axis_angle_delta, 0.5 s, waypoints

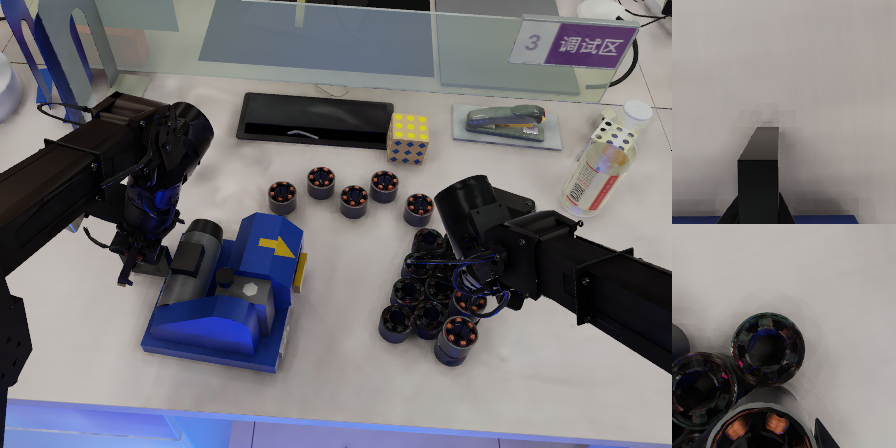R 383 -227 61, 43 -22 -88, -42 -91 1, 43. L 421 213 60, 6 31 -95, 98 -18 0, 14. Camera 3 -2 715, 58 -5 -82, -3 -100 4

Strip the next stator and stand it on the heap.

right position: 0.0 0.1 -0.3; rotation: 0.11 -0.72 0.69 0.5; gripper: 5.6
left position: -0.5 -1.3 -0.4; rotation: -0.85 0.43 -0.30 3.5; gripper: 0.0
